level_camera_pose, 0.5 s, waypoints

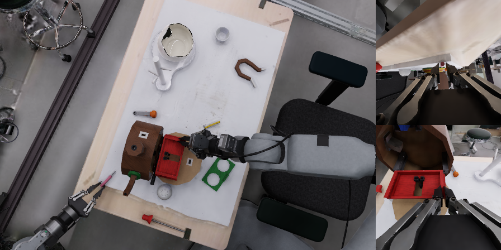R -21 922 74, -73 66 18, 23 -1 97, 8. L -306 1026 -83, 59 48 65, -74 -1 68, 17. Camera 1037, 1 99 13, 100 -1 0
R495731268427566518523499597008 L423757229559548565426499568017

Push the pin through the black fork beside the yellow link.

R495731268427566518523499597000 L424757229559547565426499568013
